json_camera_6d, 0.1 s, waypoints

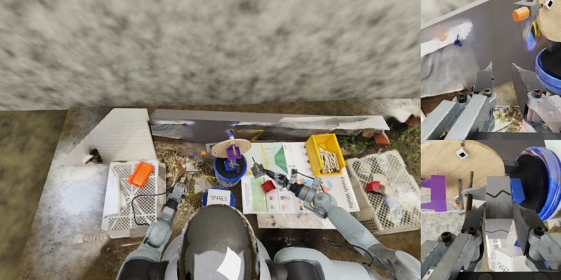R 278 157 1137, -74 -41 53, 30 51 81, 26. L -125 171 1117, 29 -73 62, 91 40 4, 19. Camera 1267, -2 -44 -90
{"right": {"position": [0.278, 0.157, 1.137], "rotation": [0.599, -0.759, 0.257, 0.299, 0.510, 0.807], "gripper": 0.026}, "left": {"position": [-0.125, 0.171, 1.117], "rotation": [0.282, -0.556, -0.782, 0.913, 0.405, 0.042], "gripper": 0.019}}

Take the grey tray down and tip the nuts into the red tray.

{"right": {"position": [0.284, 0.151, 1.128], "rotation": [0.481, -0.854, 0.196, 0.398, 0.413, 0.819], "gripper": 0.015}, "left": {"position": [-0.091, 0.180, 1.120], "rotation": [0.393, -0.468, -0.791, 0.837, 0.538, 0.098], "gripper": 0.018}}
